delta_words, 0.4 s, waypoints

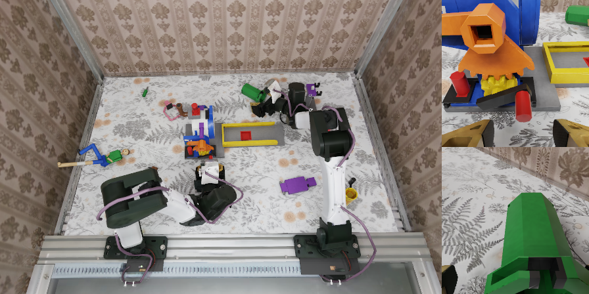R 130 912 739, -72 32 62, 65 0 76, 87. L -64 876 412, -3 25 97, 100 1 3, 42. Camera 948, -3 87 49, 100 3 0

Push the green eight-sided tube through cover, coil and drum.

R right 7 away 1 tipaway 1 close 39 L right 0 close 1
